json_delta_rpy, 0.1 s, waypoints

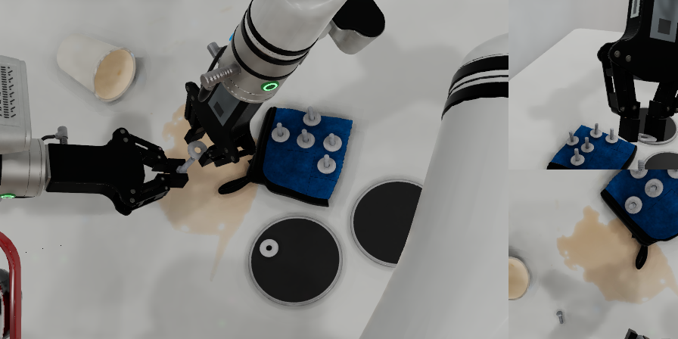R 355 -40 163, -1 48 -88, -81 -52 -27, 20. L 347 -1 117, 18 -81 -56, -97 -23 1, 10. Camera -16 -213 871, 43 15 -89, 3 -99 -15

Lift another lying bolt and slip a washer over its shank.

{"right": {"position": {"x": -3.3, "y": 8.5, "z": -15.3}, "rotation": {"roll": 0.1, "pitch": 0.1, "yaw": 0.4}, "grip": 0.22}, "left": {"position": {"x": 0.2, "y": -0.2, "z": 0.2}, "rotation": {"roll": 0.2, "pitch": 0.0, "yaw": 0.2}, "grip": 0.00}}
